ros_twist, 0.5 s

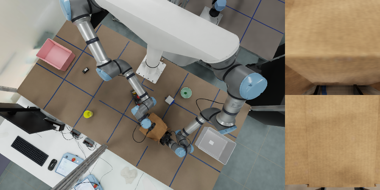R 519 207 122, -1 -8 -100, 99 -17 1, 59. L 575 470 16, -8 -48 -87, -99 16 0, 70. Camera 445 151 1362, -10 -6 -99, -50 87 0

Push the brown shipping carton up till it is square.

right_twist: {linear: {x: 0.000, y: -0.001, z: 0.001}, angular: {x: 0.00, y: 0.00, z: 0.00}}
right_gripper: {position: 0.060}
left_twist: {linear: {x: -0.001, y: 0.000, z: 0.000}, angular: {x: 0.00, y: 0.00, z: 0.00}}
left_gripper: {position: 0.070}
